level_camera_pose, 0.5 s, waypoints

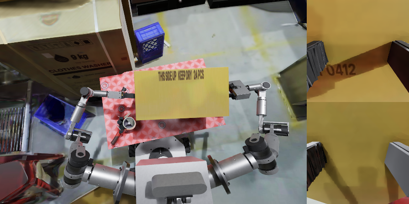R 432 886 329, -99 11 -11, -4 50 86, 71. L -119 886 304, 100 7 -5, 4 -93 -36, 72. Camera 1116, 0 96 28, 100 0 0
R608722332401511489496550586071 L470721326600507495504407464072

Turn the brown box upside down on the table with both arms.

R607721332400500495497577563072 L471721326600502506502400500072
